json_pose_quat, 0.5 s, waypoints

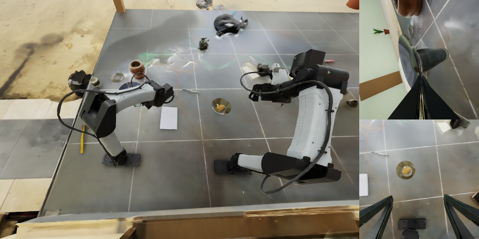R 274 -357 304, 46 0 -89, 2 -100 0, 98. L 329 246 154, 45 72 -52, -26 -45 -85, 4. Camera -95 1 750, 45 1 -89, 7 -100 3
{"right": {"position": [0.274, -0.357, 0.304], "rotation": [0.000, 0.972, 0.008, 0.234], "gripper": 0.098}, "left": {"position": [0.329, 0.246, 0.154], "rotation": [0.468, -0.841, 0.234, -0.139], "gripper": 0.004}}

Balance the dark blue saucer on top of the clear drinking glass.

{"right": {"position": [0.278, -0.354, 0.296], "rotation": [0.002, 0.973, -0.013, 0.229], "gripper": 0.059}, "left": {"position": [0.329, 0.247, 0.152], "rotation": [0.469, -0.840, 0.234, -0.136], "gripper": 0.028}}
